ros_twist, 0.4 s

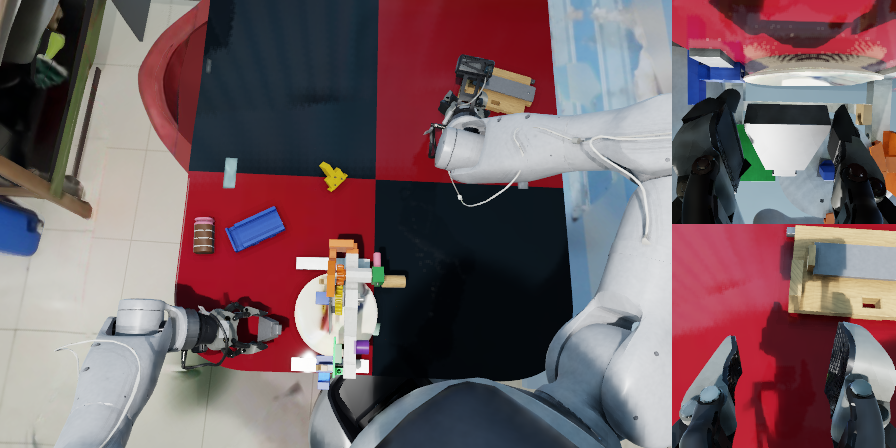R 452 -566 114, 48 -65 -58, -80 -60 1, 58. L 345 100 62, -50 -58 -65, 77 -63 -3, 54. Camera 253 -33 994, 17 -14 -97, -64 -77 0

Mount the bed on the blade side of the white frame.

right_twist: {linear: {x: 0.008, y: -0.027, z: -0.005}, angular: {x: 0.00, y: -0.02, z: -0.12}}
right_gripper: {position: 0.058}
left_twist: {linear: {x: 0.001, y: 0.000, z: 0.000}, angular: {x: 0.00, y: 0.00, z: 0.00}}
left_gripper: {position: 0.014}
